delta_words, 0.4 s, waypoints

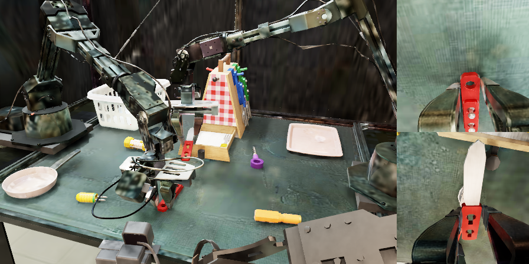R -25 348 750, 2 100 -9, 100 -3 -8, 22. L -75 417 587, 3 100 6, -94 0 33, 22. Camera 432, 0 40 92, 100 0 0

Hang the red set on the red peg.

R left 20 down 10 near 65 tipnear 6 cw 10 tipleft 3 close 22 L right 0 tipaway 0 close 22
